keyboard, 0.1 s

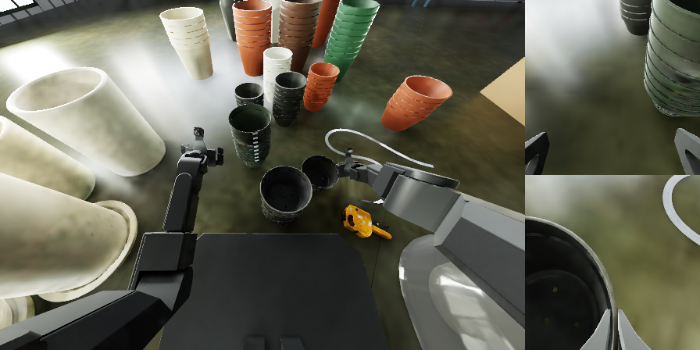R 400 668 441, -15 71 68, 97 -1 23, 6. L -230 470 394, -6 53 84, 99 14 -2, 99. Base. Camera 808, -1 86 50, 100 1 0

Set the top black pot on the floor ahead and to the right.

R> f3 x6 L> f2 w1 x1
